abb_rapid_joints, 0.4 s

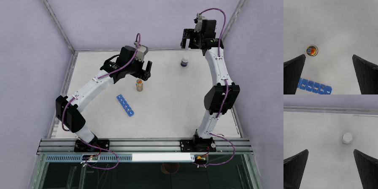R joints 1 109 114 -37 -9 4, 529 -265 276, 83 18 -53, 12 -98 -14, 88. L joints -39 94 91 -33 4 -8, 350 5 246, 59 -55 -60, -60 -79 14, 88. Camera -180 -5 941, 49 2 -87, 0 -100 -2
T_ROB_R: MoveAbsJ [0.9,109.0,113.8,-37.4,-9.2,3.7], vmax, fine, tool0;
T_ROB_R: g_MoveTo 88.0;
T_ROB_L: MoveAbsJ [-39.1,93.5,90.6,-33.1,3.6,-7.7], vmax, fine, tool0;
T_ROB_L: g_MoveTo 88.0;

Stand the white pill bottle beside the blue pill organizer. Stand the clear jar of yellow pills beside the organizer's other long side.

T_ROB_R: MoveAbsJ [0.2,124.3,118.3,-29.5,-1.2,0.7], vmax, fine, tool0;
T_ROB_L: MoveAbsJ [-35.7,107.7,97.8,-41.0,0.8,-1.2], vmax, fine, tool0;
